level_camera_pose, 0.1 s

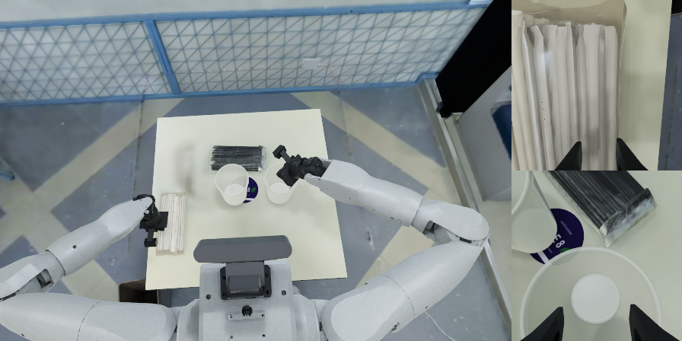R 89 1155 512, -43 83 36, 66 2 75, 45. L -400 1322 332, 0 99 -14, -100 -1 -4, 23. Camera 1386, -1 91 41, 100 1 0
R522789378457583536566502575045 L400830333500599486400499496023

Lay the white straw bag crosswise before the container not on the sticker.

R526787378457582538568502574046 L400831333500599486400499496024
